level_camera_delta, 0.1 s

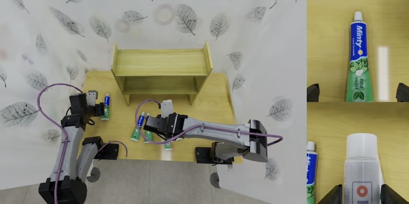R 52 709 228, 1 82 57, 99 -9 10, 32. L -325 753 307, 0 80 60, 100 0 0, 64. Camera 896, -2 92 40, 100 2 0

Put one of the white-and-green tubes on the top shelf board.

R528415518505492499468 L502540494510497500499
